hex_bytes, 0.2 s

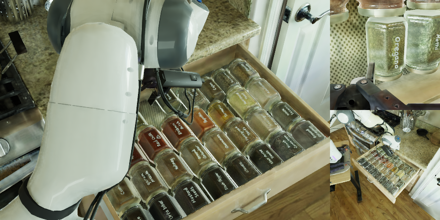R -74 891 828, -45 88 -18, -77 -48 -43, 78. Camera 852, 0 74 67, 100 0 0

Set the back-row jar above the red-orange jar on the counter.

8017D784280C8027F61C1
